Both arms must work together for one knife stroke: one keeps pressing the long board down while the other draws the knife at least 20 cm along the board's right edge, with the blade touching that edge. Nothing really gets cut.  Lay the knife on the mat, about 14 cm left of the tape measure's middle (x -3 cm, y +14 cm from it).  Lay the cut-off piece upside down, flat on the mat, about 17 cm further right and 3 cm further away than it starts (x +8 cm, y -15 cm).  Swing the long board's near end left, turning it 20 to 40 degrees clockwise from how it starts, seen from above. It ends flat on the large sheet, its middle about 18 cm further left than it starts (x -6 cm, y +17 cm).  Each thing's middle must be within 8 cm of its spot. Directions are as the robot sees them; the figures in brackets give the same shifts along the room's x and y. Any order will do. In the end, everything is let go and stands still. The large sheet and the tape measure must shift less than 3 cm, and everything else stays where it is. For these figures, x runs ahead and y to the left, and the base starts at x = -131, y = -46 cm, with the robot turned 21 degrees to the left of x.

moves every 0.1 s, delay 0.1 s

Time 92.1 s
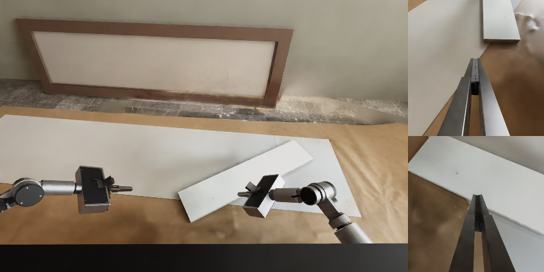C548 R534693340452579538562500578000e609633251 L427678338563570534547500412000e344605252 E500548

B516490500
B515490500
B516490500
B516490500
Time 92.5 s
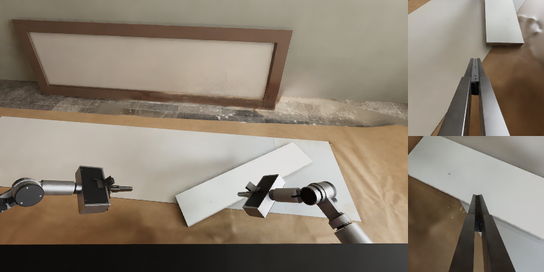C548 R534693340452579538562500578000e609633251 L427678338563570534547500412000e344605252 E500548

B516490500
B516490500
B515490500
B515490500
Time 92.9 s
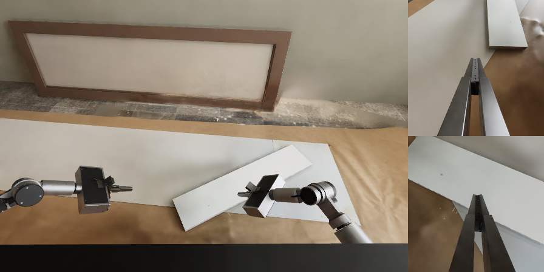C548 R534693340452579538562500578000e609633251 L427678338563570534547500412000e344605252 E500548

B515490500
B516490500
B516490500
B516490500
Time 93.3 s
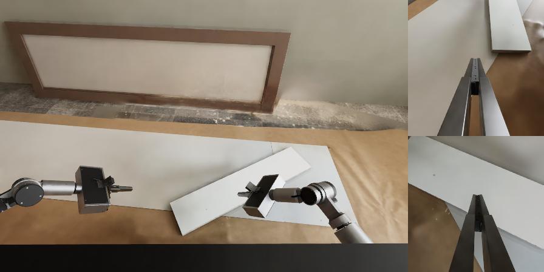C548 R534693340452579538562500578000e609633251 L427678338563570534547500412000e344605252 E500548

B516490500
B516490500
B516490500
B515490500
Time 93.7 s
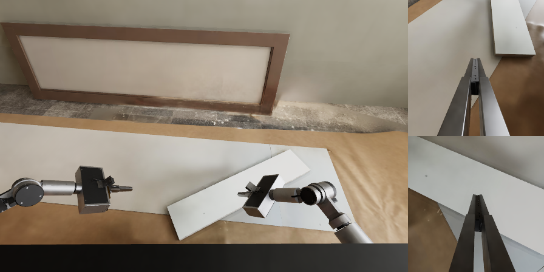C548 R534693340452579538562500578000e609633251 L427678338563570534547500412000e344605252 E500548

B515490500
B515490500
B516490500
B516490500
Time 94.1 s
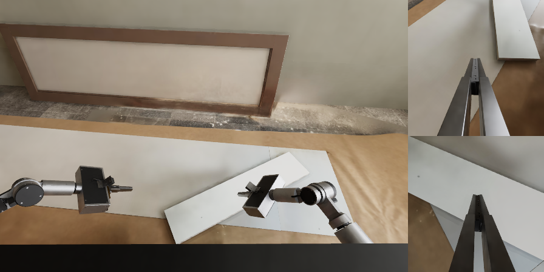C548 R534693340452579538562500578000e609633251 L427678338563570534547500412000e344605252 E500548

B516489500
B516489500
B515490500
B515490500
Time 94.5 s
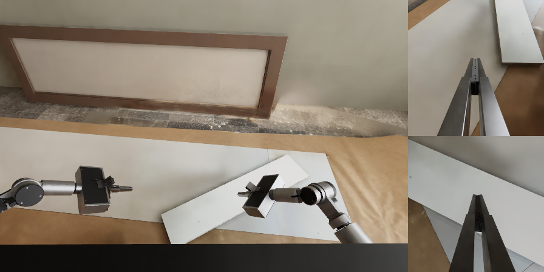C548 R534693340452579538562500578000e609633251 L427678338563570534547500412000e344605252 E500548

B515490500
B516490500
B516490500
B516490500
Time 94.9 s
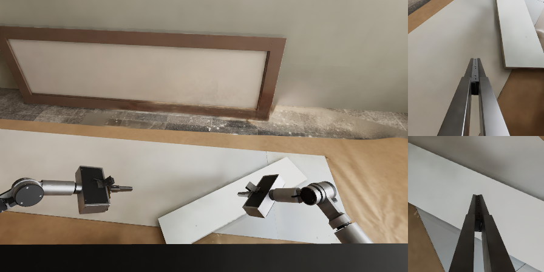C548 R534693340452579538562500578000e609633251 L427678338563570534547500412000e344605252 E500548

B516490500
B516490500
B516490501
B516490501
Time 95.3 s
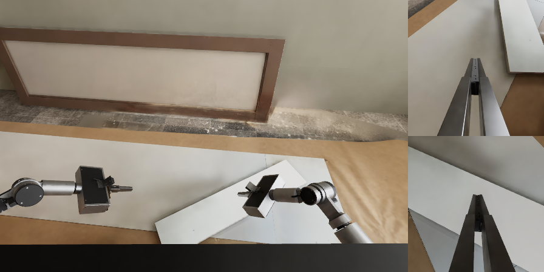C548 R534693340452579538562500578000e609633251 L427678338563570534547500412000e344605252 E500548

B515490500
B515490500
B515490500
B516490500
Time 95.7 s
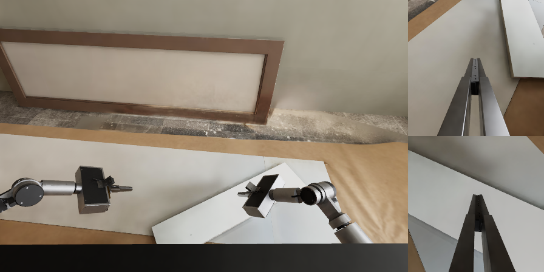C548 R534693340452579538562500578000e609633251 L427678338563570534547500412000e344605252 E500548

B516490500
B516490500
B516490500
B515490500
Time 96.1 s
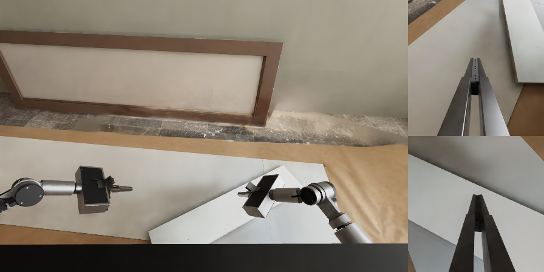C548 R534693340452579538562500578000e609633251 L427678338563570534547500412000e344605252 E500548

B515490500
B515490500
B511492500
B508495500
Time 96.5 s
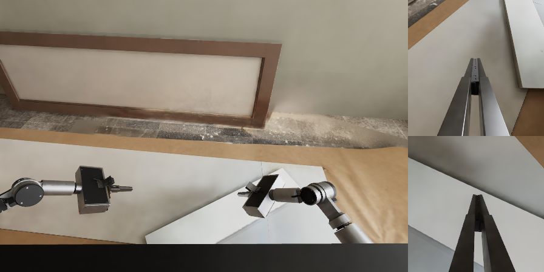C548 R534693340452579538562500578000e609633251 L427678338563570534547500412000e344605252 E500548

hold
hold
hold
hold
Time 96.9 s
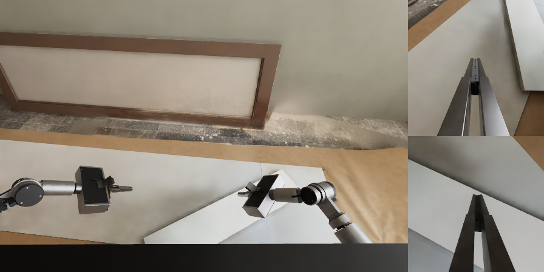C548 R534693340452579538562500578000e609633251 L427678338563570534547500412000e344605252 E500548

hold
R507500503498503503500
R514500505496505506500
R529501510493511512500
R542502515489517518500
R550502518487522522500
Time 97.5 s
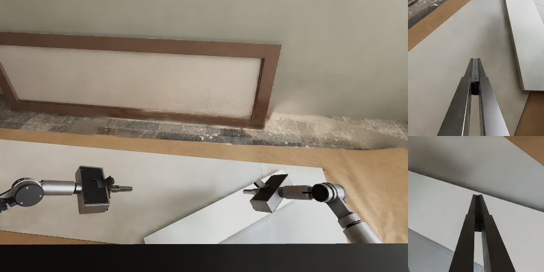C548 R546693345445574537572520566000e613632250 L427678338563570534547500412000e344605252 E500548

R555502520485525523500
R558503521484527521500
R556503522485528520500
R553505521484529517500
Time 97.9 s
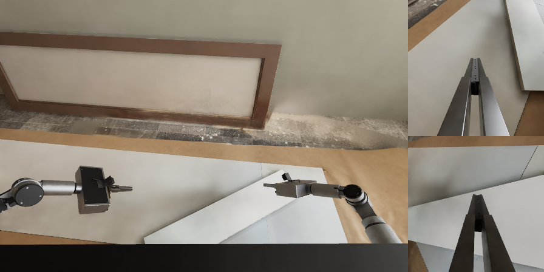C548 R569694354439565546579556526000e618630249 L427678338563570534547500412000e344605252 E500548

R552506521483530514500
R550505521483531510500
R546505520483531507500
R545506520483531505500
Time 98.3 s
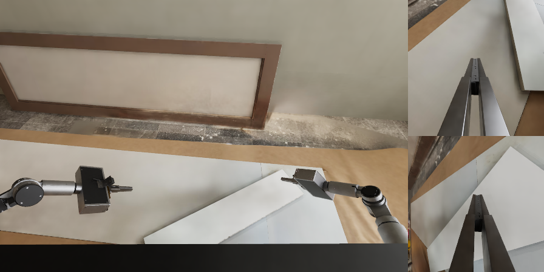C548 R591697362452569554567569471000e620629252 L427678338563570534547500412000e344605252 E500548

R543506520483531505500
R536507517485526504500
R528507514488521503500
R517519507492513501500
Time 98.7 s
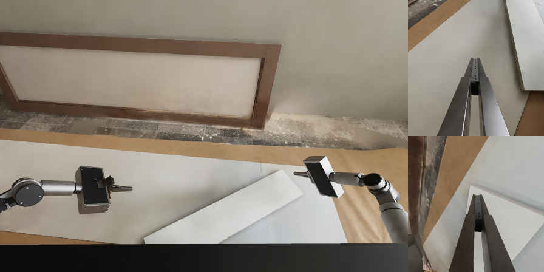C548 R605699369468578554546562436000e620627258 L427678338563570534547500412000e344605252 E500548

R508528504495507501500
R500528501498504501500
R495528499
R491519496
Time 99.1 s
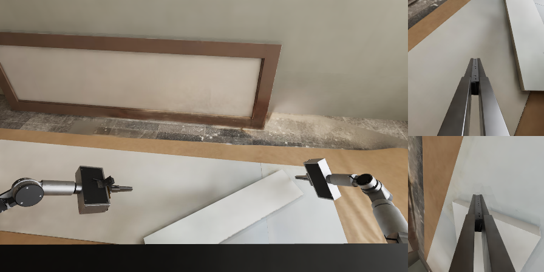C548 R608712370474582551538558428000e617627263 L427678338563570534547500412000e344605252 E500548

R488509495
R484503492
R481501490
R477500489
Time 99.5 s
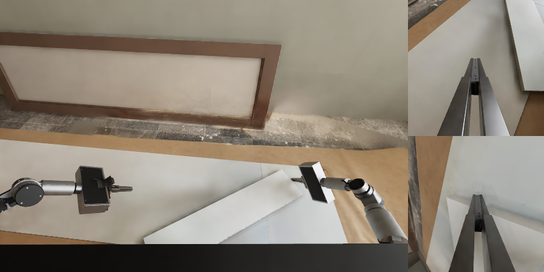C548 R604713369474581552537558428000e615628261 L427678338563570534547500412000e344605252 E500548

R473502486
R472502485
R473501486
R472502485
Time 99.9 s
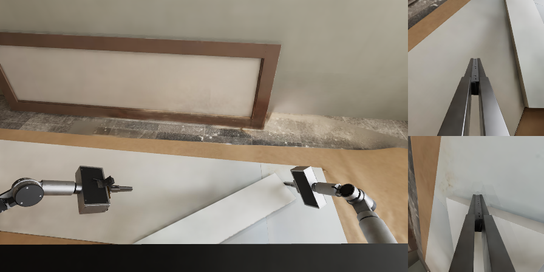C548 R594713363474581552538558428000e611631254 L427678338563570534547500412000e344605252 E500548

R472501485
R472501485
R472502485
R472501485
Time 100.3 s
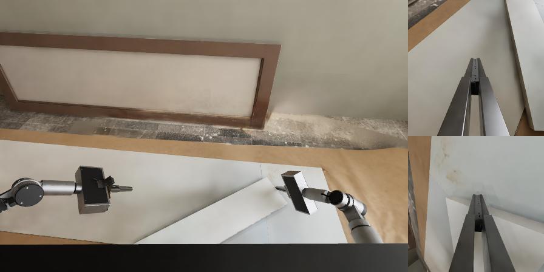C548 R581714357474581552538558428000e606634247 L427678338563570534547500412000e344605252 E500548

R472500486
R473501486
R472501486
R473501486
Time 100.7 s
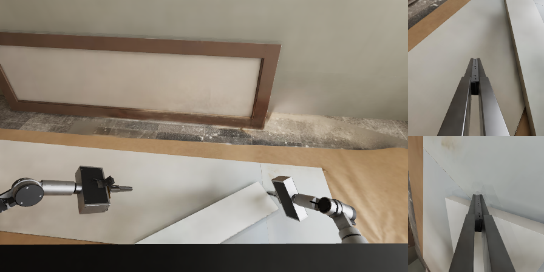C548 R571714351474581552538558428000e600635242 L427678338563570534547500412000e344605252 E500548

R472501485
R474501487
R475501487
R480500490
